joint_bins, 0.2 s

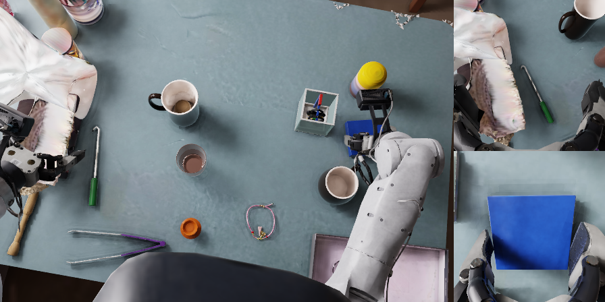R joints -60 -94 108 -75 -100 -29 69, 518 -282 15, 42 10 -90, 23 -97 0, 91. L joints 109 -79 -123 -133 51 -29 -61, 354 353 221, 78 -21 -59, -26 -97 1, 120. Camera 189 -6 1039, 23 4 -97, 17 -99 0

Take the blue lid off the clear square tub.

128 129 128 128 129 126 128 230 128 128 128 128 128 128 128 255
